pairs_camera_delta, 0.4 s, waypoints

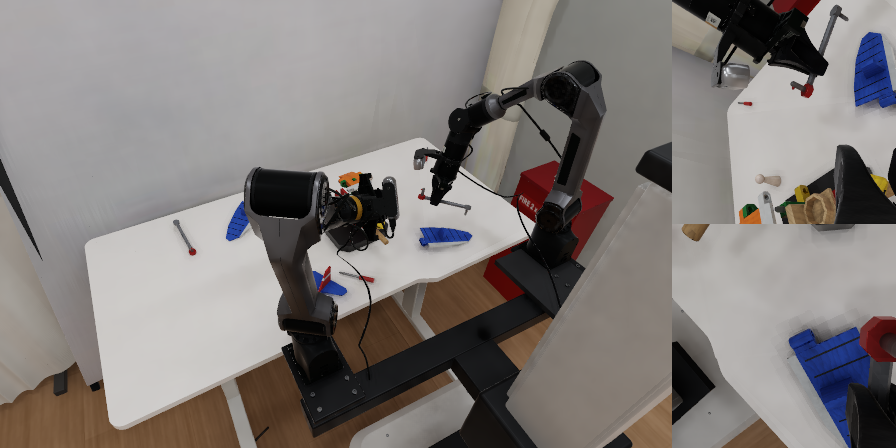R 270 -68 1108, -21 83 51, 27 -45 85, 9. L 117 -44 928, 64 -11 76, 12 99 4, 22. Camera 840, 0 -73 -68

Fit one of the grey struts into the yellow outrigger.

R: position x=-20 y=-3 z=-71 rotation rx=-14.5 ry=+12.9 rz=+18.0 grip=-9 | L: position x=+6 y=-5 z=+17 rotation rx=+12.0 ry=+2.7 rz=+8.3 grip=+1
